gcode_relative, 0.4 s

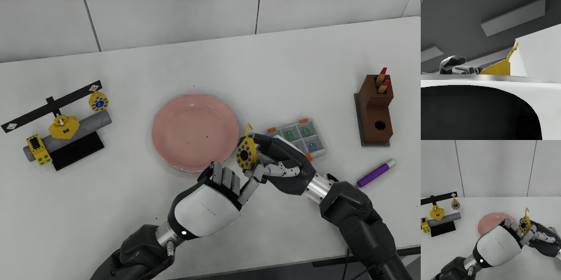R 402 -69 212, -11 56 82, 93 35 -11, 41, tips -61 121 175, -55 185 167, -41 122 106, -58 127 97, -85 124 93. L 365 -51 226, 78 -56 -28, -17 -62 77, 62, tips -4 111 189, -5 194 181, 5 124 115, 23 129 113, 45 130 116. Camera -3 63 1093, 45 -7 -89, -14 -99 0

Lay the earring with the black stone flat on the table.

T1 G91 G1 X1.0 Y-0.5 Z-0.7 A0.0 B0.0 C0.0 S22.9
T2 G91 G1 X13.5 Y-3.3 Z-5.6 A-0.1 B0.1 C0.9 S68.5
